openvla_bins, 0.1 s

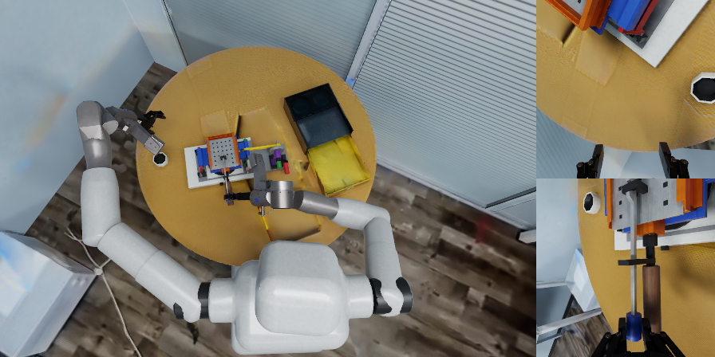R -137 68 1118, -70 8 71, 71 11 70, 18. L -401 -195 1138, 26 -7 96, -64 74 22, 65. Camera 1227, 0 -31 -95

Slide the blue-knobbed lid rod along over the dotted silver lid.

128 126 129 128 128 128 0 128 128 128 128 128 128 236
